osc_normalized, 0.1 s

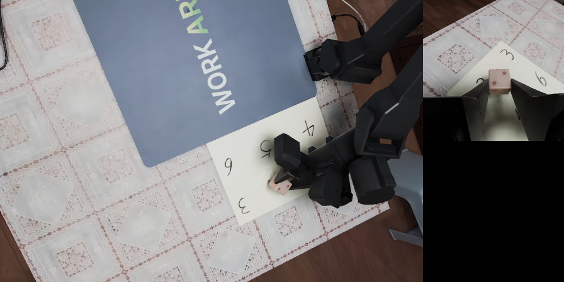R 186 188 46, 62 30 -72, 59 -78 18, 27. Camera 427 -85 748, -18 18 -97, -89 38 24

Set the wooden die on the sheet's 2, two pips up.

[-0.007, 0.021, -0.017, 0.077, -0.013, -0.007, 0.49]
